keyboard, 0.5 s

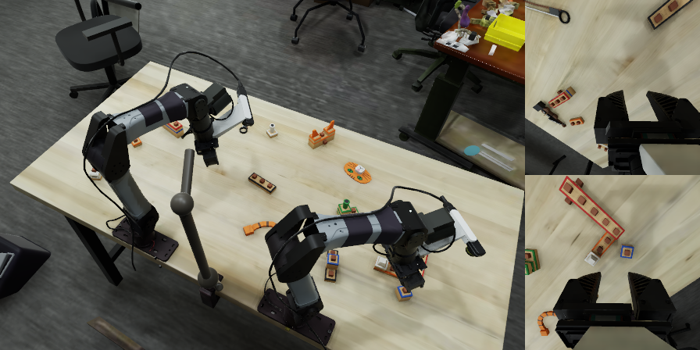R 352 948 463, 23 97 10, 30 3 -95, 56. L -155 928 843, 7 97 22, 20 20 -96, 51. Camera 1064, 0 78 63, 100 0 0

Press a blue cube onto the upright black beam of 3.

R> d8 f29 s9 e2 L> a62 r36 s2 i3 q26 l10 x1
